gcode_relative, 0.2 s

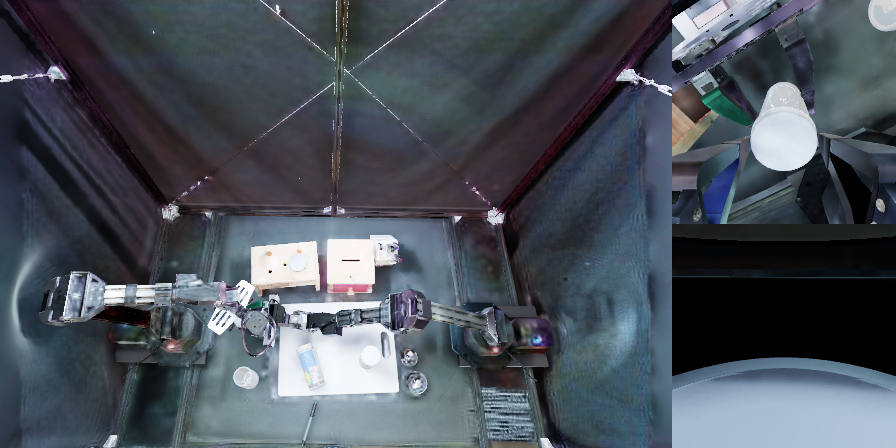R 32 281 63, 5 100 -4, -100 5 0, 49. L 33 278 126, 0 0 -100, -85 52 0, 51. Camera -229 18 1237, 45 -2 -89, 1 -100 2

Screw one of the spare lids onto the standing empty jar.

T1 G91 G1 X0.0 Y0.0 Z0.0 A0.0 B0.0 C0.0 S43.7
T2 G91 G1 X0.0 Y0.0 Z0.0 A-0.5 B-0.1 C-12.6 S10.6
